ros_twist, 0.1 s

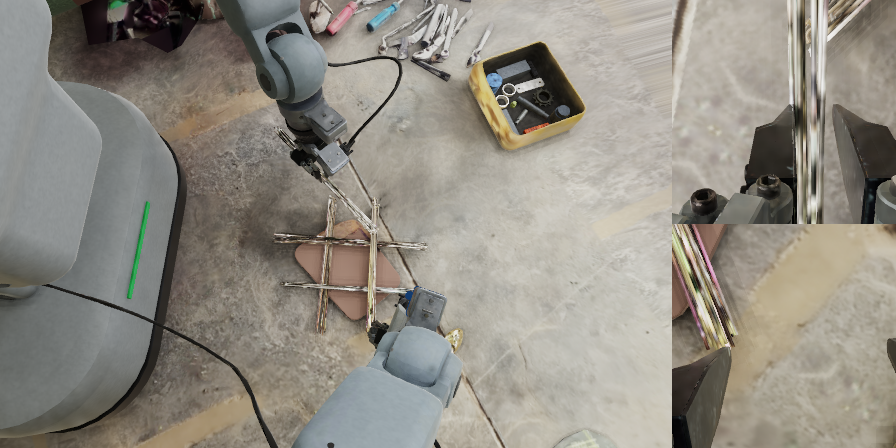R 473 -98 98, 5 21 -98, 96 -28 -1, 65. L 315 205 76, 14 -15 -98, -70 -71 1, 16. Camera 366 -182 979, -2 31 -95, 100 7 0

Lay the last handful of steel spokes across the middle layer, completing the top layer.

right_twist: {linear: {x: 0.026, y: -0.077, z: -0.010}, angular: {x: 0.01, y: 0.01, z: -0.23}}
right_gripper: {position: 0.066}
left_twist: {linear: {x: 0.022, y: -0.138, z: -0.008}, angular: {x: 0.04, y: -0.05, z: -0.54}}
left_gripper: {position: 0.000}
